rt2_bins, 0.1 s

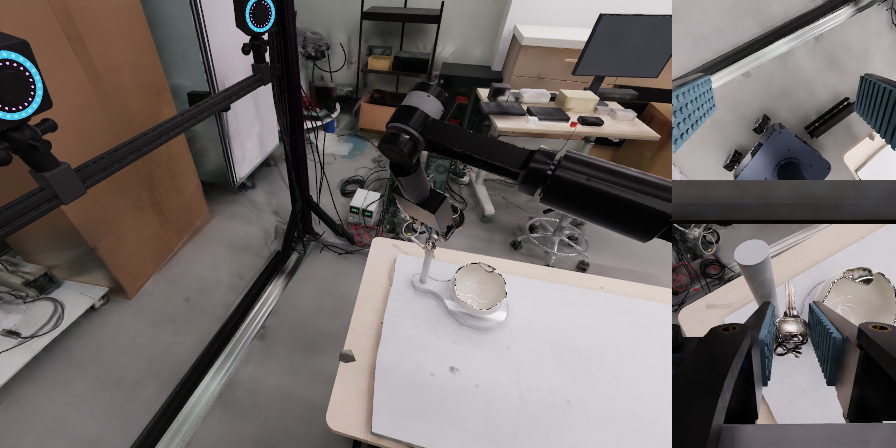R 644 -238 254, 39 -42 -82, -74 -67 0, 23. L 350 496 466, 30 -1 -95, 62 -76 20, 84. Base. Camera 105 1 753, 75 -1 -66, -2 -100 0

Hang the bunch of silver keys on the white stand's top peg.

0 130 127 127 128 128 128 206 128 128 128 128 128 128 0 128 128 128
